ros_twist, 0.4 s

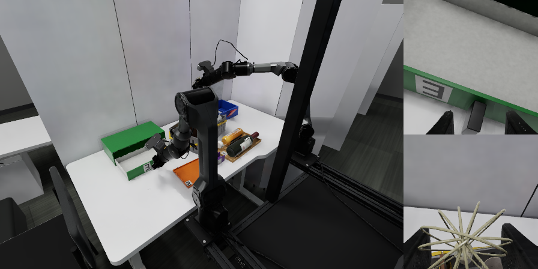R 493 -58 299, 85 10 -52, 13 -99 1, 45. L 352 291 81, 75 5 -66, 27 -93 24, 33. Camera -306 599 662, 64 -55 -54, -65 -76 0

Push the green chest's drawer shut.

right_twist: {linear: {x: 0.000, y: 0.000, z: 0.000}, angular: {x: 0.00, y: 0.00, z: 0.00}}
right_gripper: {position: 0.000}
left_twist: {linear: {x: 0.010, y: -0.007, z: -0.025}, angular: {x: 0.31, y: -0.09, z: -0.32}}
left_gripper: {position: 0.034}
